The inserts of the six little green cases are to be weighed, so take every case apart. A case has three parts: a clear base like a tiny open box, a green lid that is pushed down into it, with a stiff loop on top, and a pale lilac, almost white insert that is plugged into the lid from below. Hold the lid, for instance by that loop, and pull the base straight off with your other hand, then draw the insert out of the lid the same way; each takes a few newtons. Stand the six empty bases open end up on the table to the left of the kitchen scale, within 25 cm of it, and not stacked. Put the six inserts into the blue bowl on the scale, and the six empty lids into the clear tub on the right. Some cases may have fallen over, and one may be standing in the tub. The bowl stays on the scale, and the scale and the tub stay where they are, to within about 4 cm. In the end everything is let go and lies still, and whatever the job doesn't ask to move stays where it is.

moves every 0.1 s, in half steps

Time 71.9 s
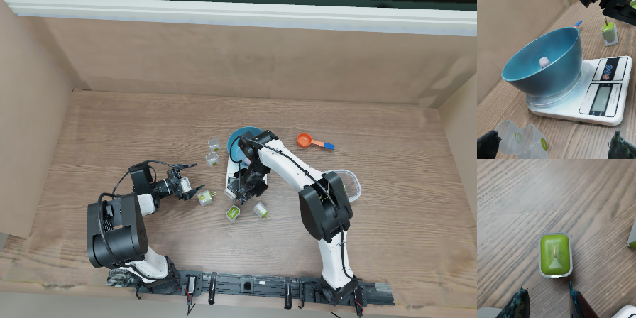C563 R500709315464582455425503566024 L466706338587520546533544417070

hold
hold
R495508492500500498500
R491518485498500496500
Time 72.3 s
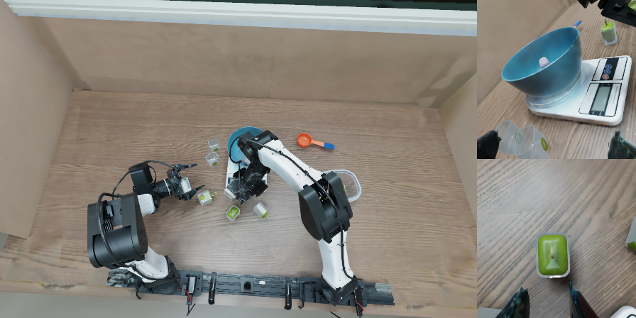C563 R500710315464582456425502566024 L466706338587520546533545417070

R486530473496500496500
R483538469496500496500
R484538471496502496500
R484534475496502496500
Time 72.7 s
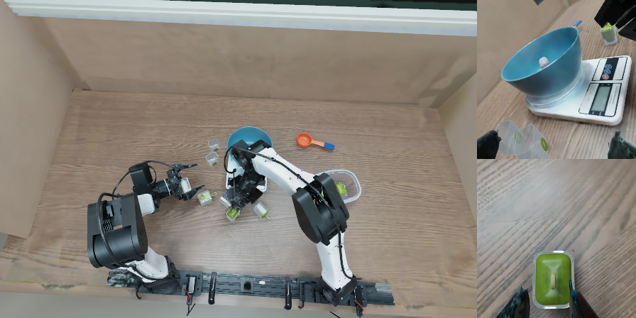C563 R496716311465582455423502564024 L466706338587520546533545417070

R487524485
R489516493498504498500
R496508496
R500504496
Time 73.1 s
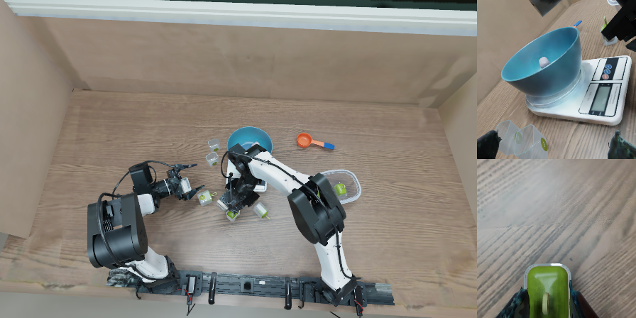C563 R494719310465582455424502564024 L466706338587520546533545417070

R502502496
hold
R502500498500502500494
R502500498500502500494
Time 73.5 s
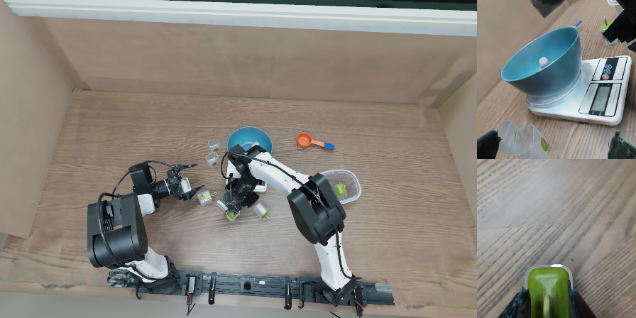C563 R494719309465582455424503565021 L466706338587520546533545417070

R502498498500502500492
R500494500500500500495
R500494500500500500494
R498494502
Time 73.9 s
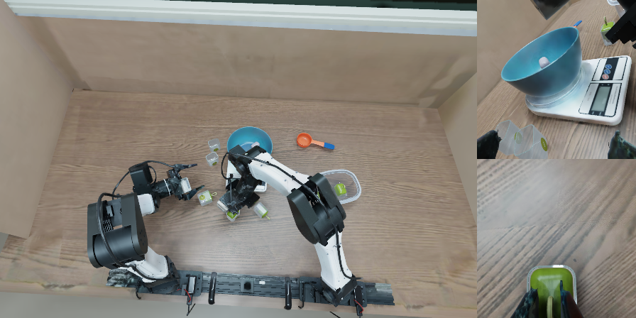C563 R494720309465582455424504565014 L466706338587520546533545417070

R498494502502500502487
R498494502502500502488
R498494502
R500494502
R498494502
R493466509506500504498
R489438515511500507498
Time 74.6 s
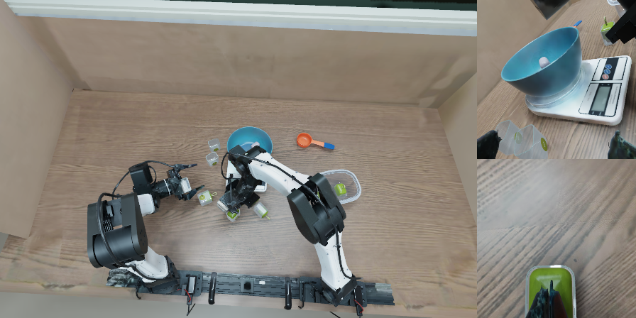C563 R494719309465582455424504565003 L466706338587520546533545417070

R488414525513502509498
R489400533515506511498
R487418541515518511498
R488442545513530511498
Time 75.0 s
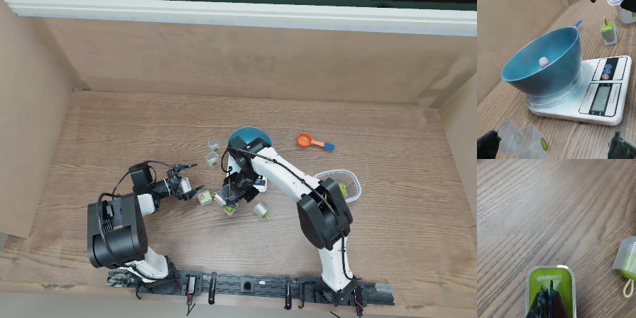C563 R492707312460583461426497568003 L466706338587520546533545417070

R484460555513536513498
R485470561515540515498
R487478559515538515498
R489482559515538515498
